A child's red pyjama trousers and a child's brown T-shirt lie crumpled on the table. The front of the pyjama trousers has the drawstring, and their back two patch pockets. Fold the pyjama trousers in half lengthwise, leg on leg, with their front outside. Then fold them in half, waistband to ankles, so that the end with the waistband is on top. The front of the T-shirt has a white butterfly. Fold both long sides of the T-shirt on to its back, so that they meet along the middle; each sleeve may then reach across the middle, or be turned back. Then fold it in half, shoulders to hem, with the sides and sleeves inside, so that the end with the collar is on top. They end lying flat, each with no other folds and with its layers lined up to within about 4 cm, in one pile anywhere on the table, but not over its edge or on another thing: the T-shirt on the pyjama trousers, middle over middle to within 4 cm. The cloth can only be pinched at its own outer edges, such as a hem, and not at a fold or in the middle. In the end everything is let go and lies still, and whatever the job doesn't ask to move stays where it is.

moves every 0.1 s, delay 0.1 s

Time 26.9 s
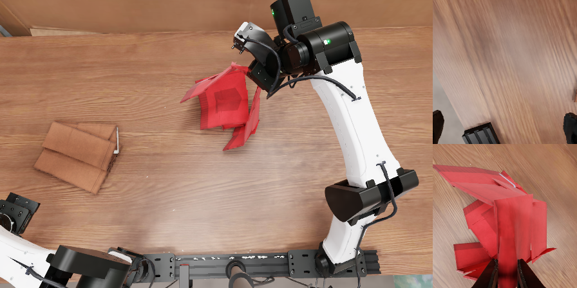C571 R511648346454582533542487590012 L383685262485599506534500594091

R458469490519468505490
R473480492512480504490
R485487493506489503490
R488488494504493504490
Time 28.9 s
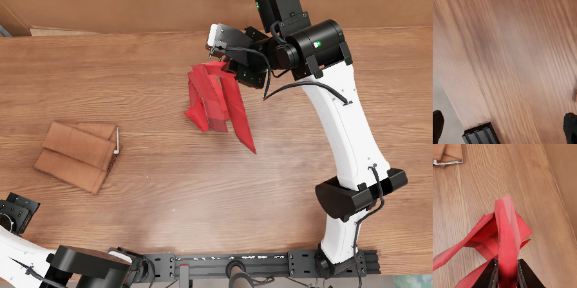C571 R502642344443575532521475595012 L383685262485599506534500594091

hold
hold
hold
R501502500
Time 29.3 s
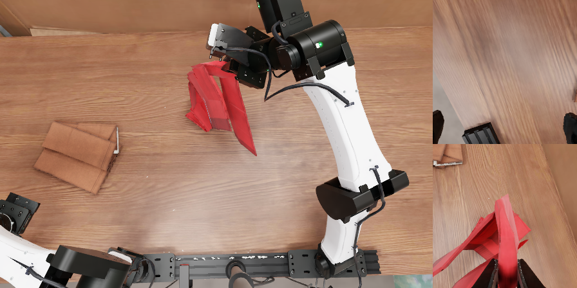C571 R502641343442575533521475595012 L383685262485599506534500594091

R501502500
hold
hold
hold
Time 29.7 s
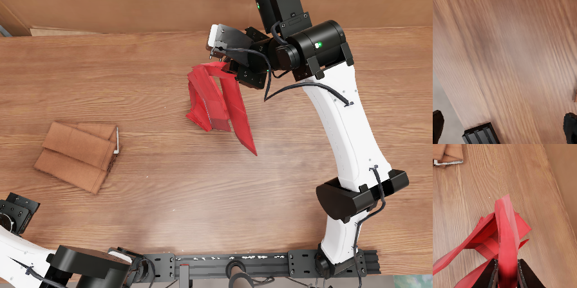C571 R502641343443575532521475595012 L383685262485599506534500594091

hold
hold
hold
hold
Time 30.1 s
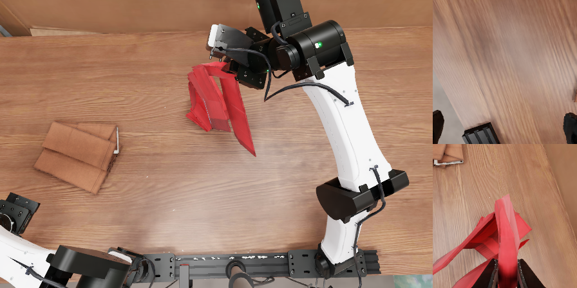C571 R502641343443575532521475595012 L383685262485599506534500594091

hold
R510505499499501497490
R519509496498502494490
R534516493495502491490
R546521491493502490490
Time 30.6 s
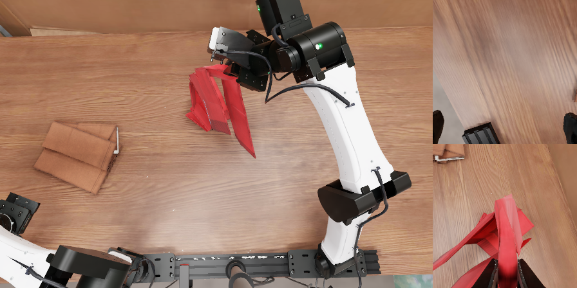C571 R505644341446579530521478595012 L383685262485599506534500594091

R554525494492502489490
R555527494493502490490
R553529493493500490490
R552530491493499491490
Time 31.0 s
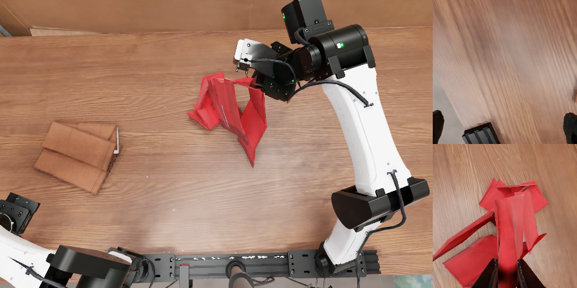C571 R522652338456586524523486596012 L383685262485599506534500594091

R552531490494499491490
R552533490495498491490
R551533490495498492490
R551532492496498492490
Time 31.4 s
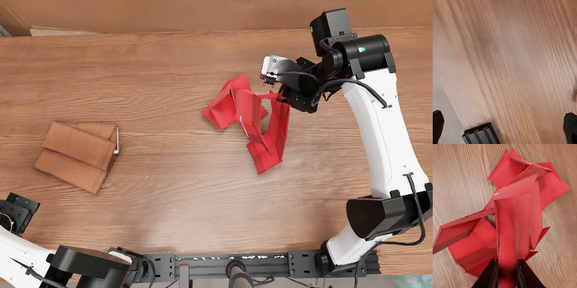C571 R538662333463591517524492597012 L383685262485599506534500594091

R551532493496497493490
R551532492496497494490
R551532492497497494490
R550532491497496495490
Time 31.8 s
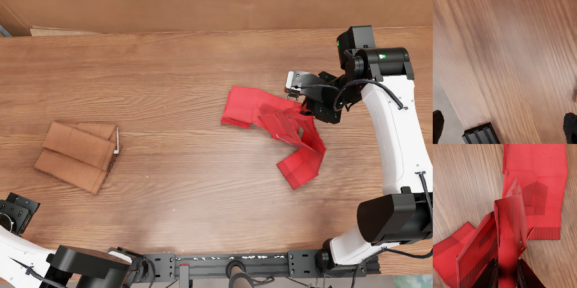C571 R554672330469594512525496597012 L383685262485599506534500594091

R550532490496496495490
R550532489496496496490
R549533489496496496490
R549535489496496496490
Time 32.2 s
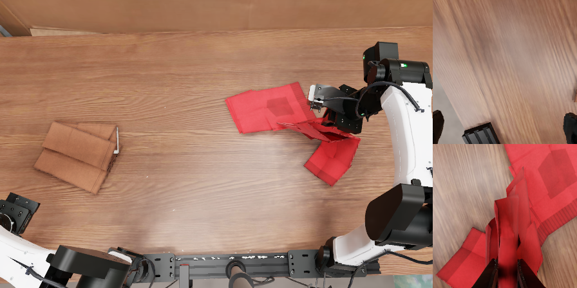C571 R570682327472596508525499597012 L383685262485599506534500594091

R547537490496496497490
R546539489496496498490
R543543488495495499490
R541546488495495500490
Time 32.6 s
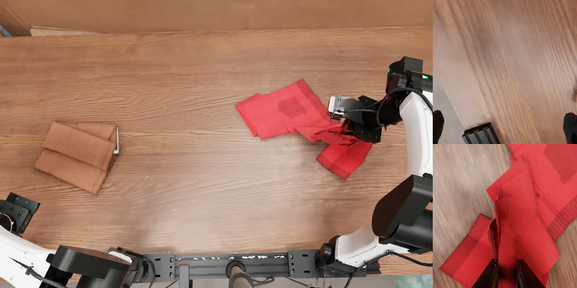C571 R584690324475596509525497597012 L383685262485599506534500594091

R539547487495496500490
R538546487495496501490
R536545486495496501490
R534545487495496501490
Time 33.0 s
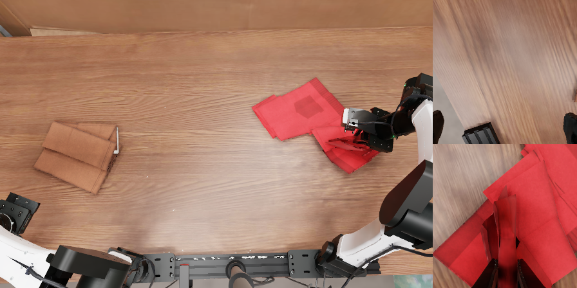C571 R596702322476597509524497597012 L383685262485599506534500594091

R531544486495497501490
R530543486495497502490
R527540485494497502490
R526537486495497502490
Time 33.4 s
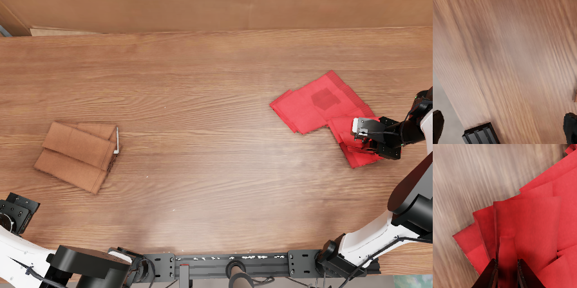C571 R605712320476597508523498597012 L383685262485599506534500594091

R517529488495498502490
R509521490496498502490
R504516492496498502490
R503514492496499502490
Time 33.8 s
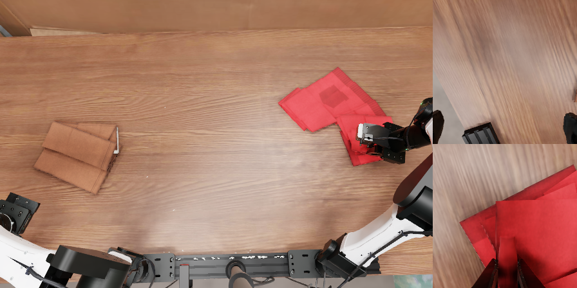C571 R609715319476597508522498598012 L383685262485599506534500594091

R503514492496499502490
R503514492496500502490
R503512493496500502490
R502508495
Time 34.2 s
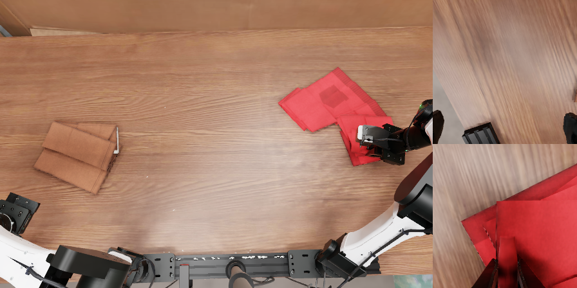C571 R609718318475597505522501598012 L383685262485599506534500594091

R501503498
hold
hold
hold
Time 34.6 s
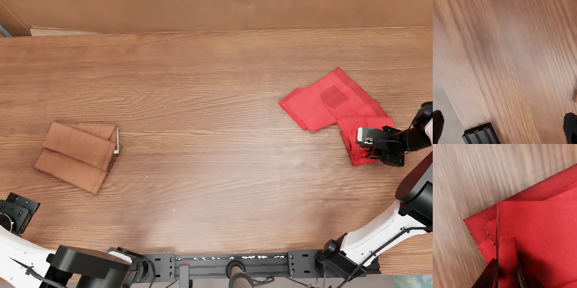C571 R609719317474597504521502598012 L383685262485599506534500594091

R500500500500500500525
R500500500500500500525
R500500500500500500518
hold
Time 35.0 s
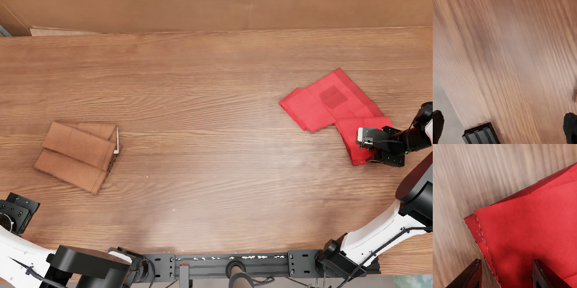C571 R610719317475597504521502598035 L383685262485599506534500594091

hold
hold
R503492500
R506485499
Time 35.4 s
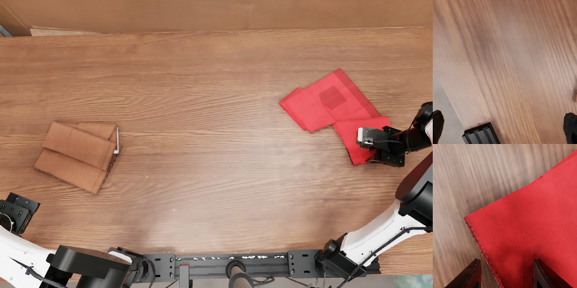C571 R610719317474597504521502598036 L383685262485599506534500594091

R509470501
R512457504503499499500
R512448506504499498500
R511442507505499497500
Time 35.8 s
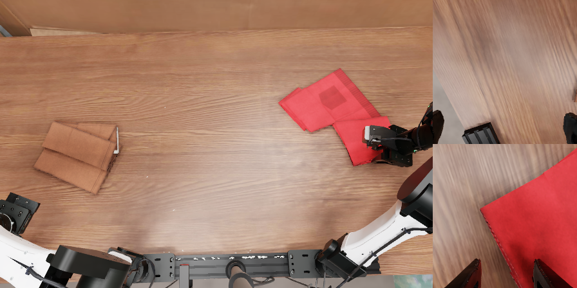C571 R611710315471596500522507597036 L383685262485599506534500594091

R508455508506499496500
R506470509507499495500
R503481505505499496500
R502484503504499497500
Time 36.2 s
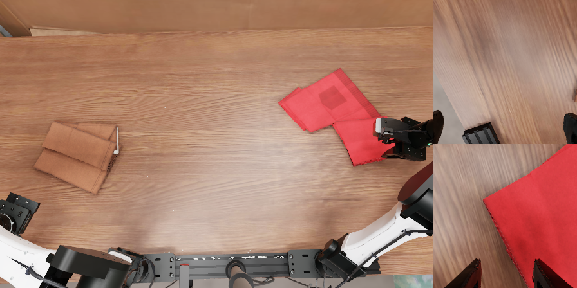C571 R613703316472596501522505597036 L383685262485599506534500594091

R502484504504499497500
R502484504504499497500
R502486504504500497500
R501490502503500498500
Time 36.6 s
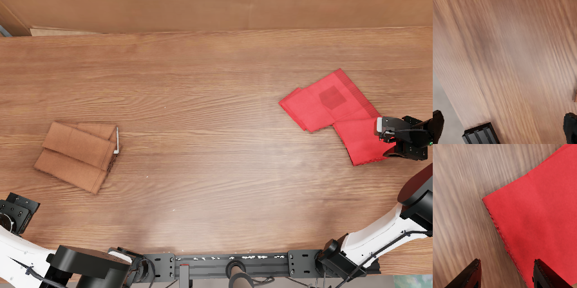C571 R614700317474597503521502598036 L383685262485599506534500594091

R500496501
hold
hold
hold
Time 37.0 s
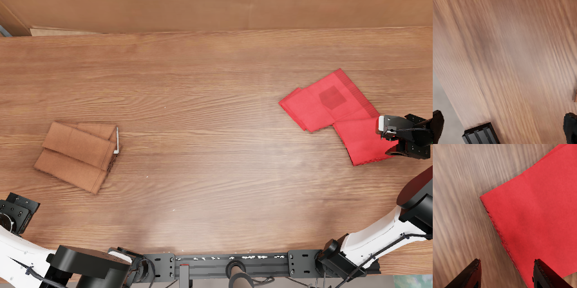C571 R614699317475597505521501598036 L383685262485599506534500594091

R499503509498508499500
R499504519496517497500
R498508532495530494500
R494514542493540493500
R492519546492548494500
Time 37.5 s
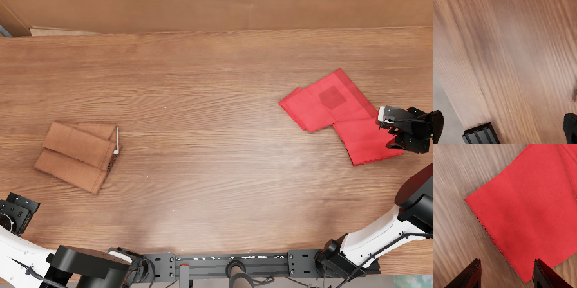C571 R614697325483598509540498591036 L383685262485599506534500594091

R492522545491552495500
R493521544493555495500
R493520545496556495500
R492518546499556496500
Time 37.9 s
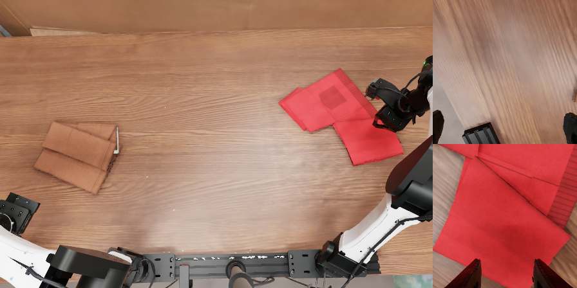C571 R611700340494599511578498563036 L383685262485599506534500594091

R491517546501556496505
R490517546503556497505
R488516546505555498500
R487517546508555500500
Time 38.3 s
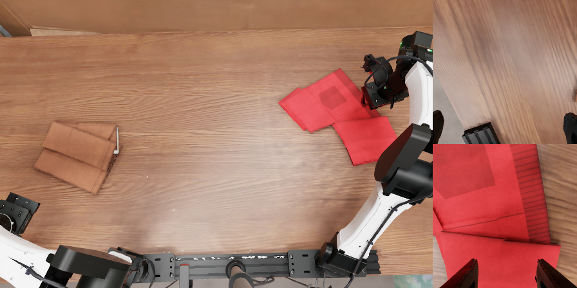C571 R607701355505599516598492517040 L383685262485599506534500594091

R486518546510555501500
R485521544511554502500
R484523544512554503500
R483526543514553505500
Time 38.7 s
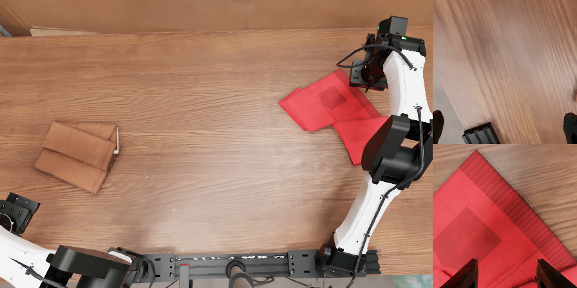C571 R602702370514596524594495468040 L383685262485599506534500594091

R482528543516552505500
R481529541517552507500
R480529541518551508500
R487524527512538506500
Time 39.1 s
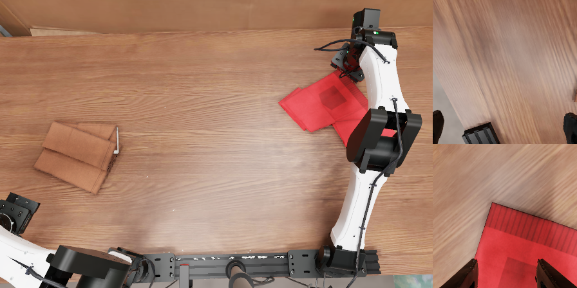C571 R595707384521592534569510428040 L383685262485599506534500594091

R494520513507524503500
R501515504503514501500
R502514502501508499500
R501515500499505499500
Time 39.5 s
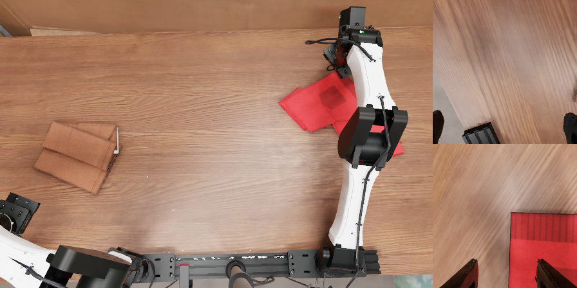C571 R593708387524590535555518418040 L383685262485599506534500594091

R501516500499504499500
R500515500498503499500
R499515498497501499500
R498511499
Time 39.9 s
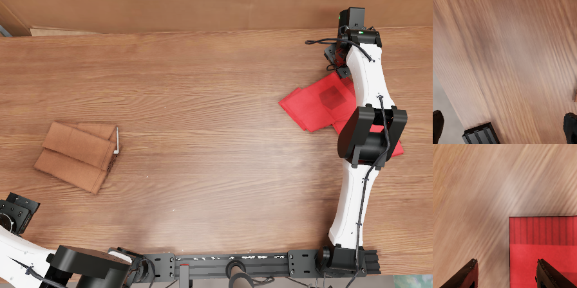C571 R594711388526590534551517416040 L383685262485599506534500594091

R497503500
R497498501
R498498500
R499498500
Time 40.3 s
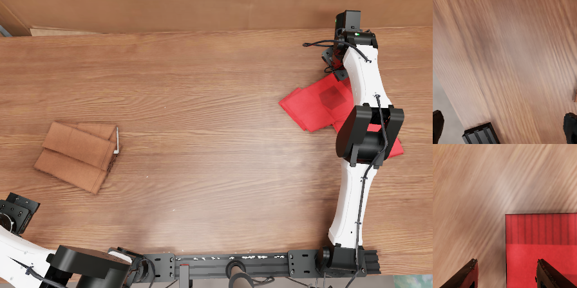C571 R593712388526591533552516416040 L383685262485599506534500594091

R500498500
R500498500
hold
R500498501
R500498500
R500498501
hold
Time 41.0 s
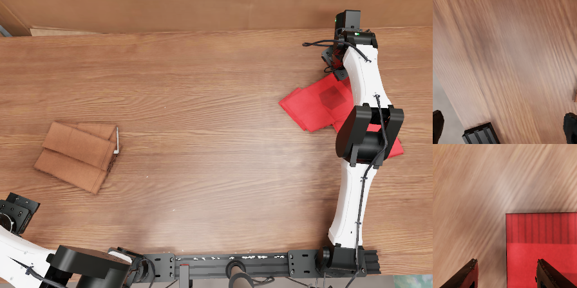C571 R593712388526591533552516416040 L383685262485599506534500594091

hold
R503504502
R505510504
R507518506501500500500
R510525508
R509528504
R508528501
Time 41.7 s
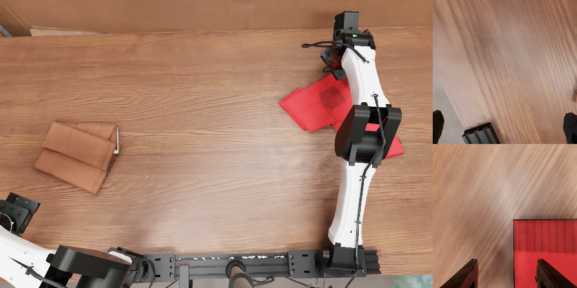C571 R594717390526590535552517417040 L383685262485599506534500594091

R508522499
R507517497
R507519495
R507522493
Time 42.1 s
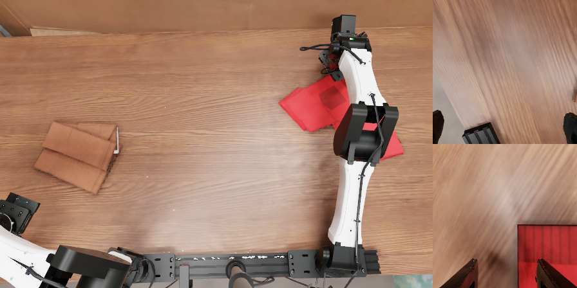C571 R594719392527589537553518417040 L383685262485599506534500594091

R507520493497501500460
R507518492497501501460
R507515493497501500485
R507514493497501500490
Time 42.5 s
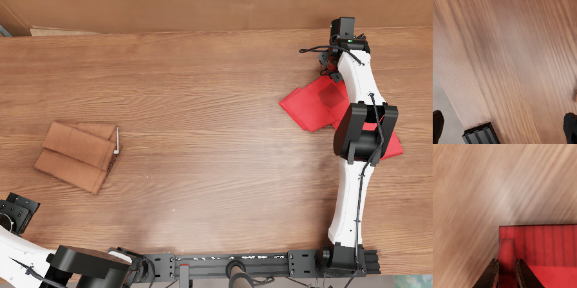C571 R594721392526589537553518417011 L383685262485599506534500594091

R507513494498501500490
R507513494498501500490
R507510494
R507507495
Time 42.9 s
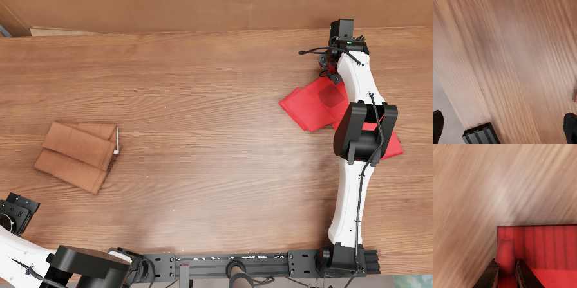C571 R594722391527589537553518417011 L383685262485599506534500594091

R506507495
R506507495
R506507495
R506507495
R506507494
R506507495
R507493492497500496490
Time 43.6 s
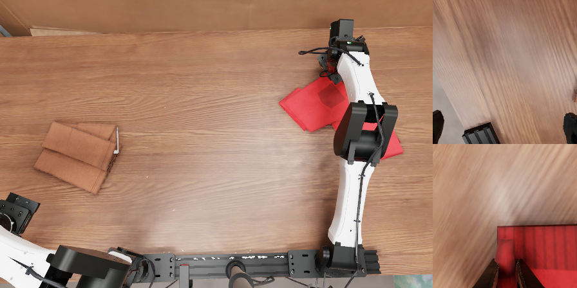C571 R594722391527589537553519417011 L383685262485599506534500594091

R508479489497499492490
R510455486496498485490
R511432484497496479490
R510411489503495477490
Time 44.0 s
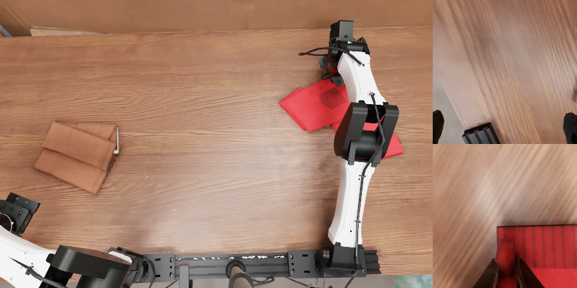C571 R597721385534590528555505416011 L383685262485599506534500594091

R509394493507494476490
R506391489508493476490
R505397486508492477490
R507405481508492479490
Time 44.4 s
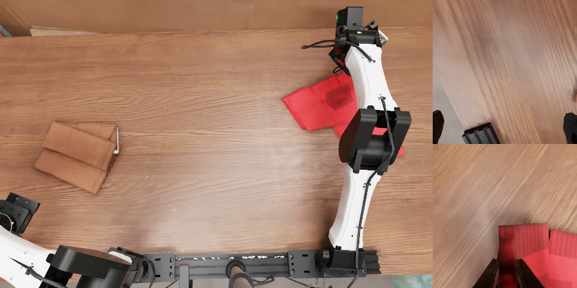C571 R601695381551579534560496420011 L383685262485599506534500594091

R509407479509492480490
R509406476510492481490
R510405475510492481490
R511407472510492483490
